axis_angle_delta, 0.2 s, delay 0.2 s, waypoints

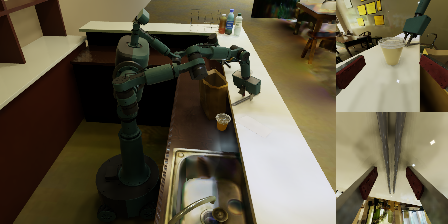R 753 -149 426, 30 20 -93, -55 83 0, 44. L 765 139 488, 28 -95 -15, -96 -28 -1, 86. Base. Camera 229 -1275 1112, 5 82 -56, 100 -7 0

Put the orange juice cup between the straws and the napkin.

right position: -2.1 0.0 3.5; rotation: 0.08 0.08 0.99 0.1; gripper: 4.6
left position: 0.0 0.0 0.0; rotation: -0.10 -0.91 0.40 0.1; gripper: 8.6
base: 0.0 0.0 0.1
